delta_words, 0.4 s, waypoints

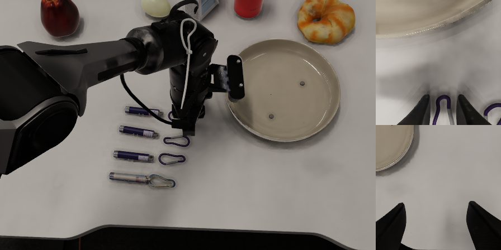R 301 516 201, 1 87 49, 100 0 -2, 56. L -15 702 340, -2 100 -2, 2 -2 -100, 22. Camera 715, -2 91 41, 100 2 0

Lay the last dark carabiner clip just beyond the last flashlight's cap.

R right 0 open 1 L left 20 up 55 near 5 ccw 4 close 1
